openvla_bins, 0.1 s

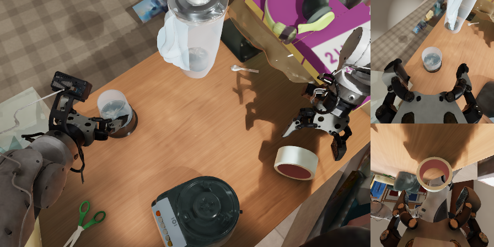R 281 57 804, -34 77 53, 92 39 3, 120. L -192 -35 785, 29 -53 80, 94 31 -14, 120. Camera 847, 0 -43 -90

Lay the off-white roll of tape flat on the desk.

126 136 138 128 128 128 255 128 128 128 128 128 128 255
